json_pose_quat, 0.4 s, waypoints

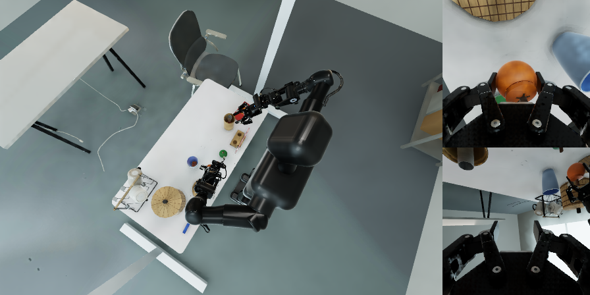R 337 -216 280, 61 61 -51, -66 74 10, 57. L 330 112 76, 26 -27 -93, 97 11 23, 62. Camera 147 261 1297, 16 -25 -95, -85 -53 0
{"right": {"position": [0.337, -0.216, 0.280], "rotation": [0.447, -0.286, 0.820, 0.215], "gripper": 0.057}, "left": {"position": [0.330, 0.112, 0.076], "rotation": [0.188, 0.666, 0.722, -0.011], "gripper": 0.062}}

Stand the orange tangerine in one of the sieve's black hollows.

{"right": {"gripper": 0.058}, "left": {"position": [0.392, 0.220, 0.124], "rotation": [0.192, 0.782, 0.593, -0.022], "gripper": 0.055}}
